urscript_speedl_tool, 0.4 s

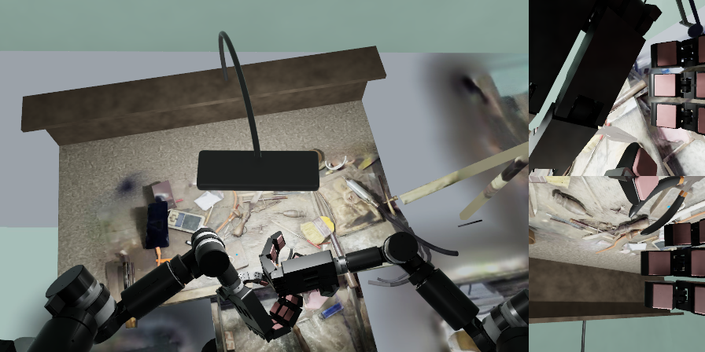R 51 1285 374, -42 91 -2, -85 -39 37, 31, tips -27 91 161, -19 143 170, -40 140 125, -37 160 100. L 27 1338 291, 5 95 32, -89 -10 45, 43, tips -23 -99 156, -30 -140 156, -36 -162 133, -36 -179 105. Camera 1452, 0 90 43, 100 1 0

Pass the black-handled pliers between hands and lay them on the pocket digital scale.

speedl(in_tool([0.000, 0.000, 0.000, 0.00, 0.00, 0.00]), a=5) # right
rq_move(190) # right
set_thumb([0.000, 0.000, 0.000]) # right
set_index([0.000, 0.000, 0.000]) # right
set_middle([0.000, 0.000, 0.000]) # right
set_ring([0.000, 0.000, 0.000]) # right
speedl(in_tool([-0.027, 0.005, 0.003, -0.03, -0.01, -0.03]), a=5) # left
rq_move(167) # left
set_thumb([0.000, 0.000, 0.000]) # left
set_index([0.000, 0.000, 0.000]) # left
set_middle([0.000, 0.000, 0.000]) # left
set_ring([0.000, 0.000, 0.000]) # left
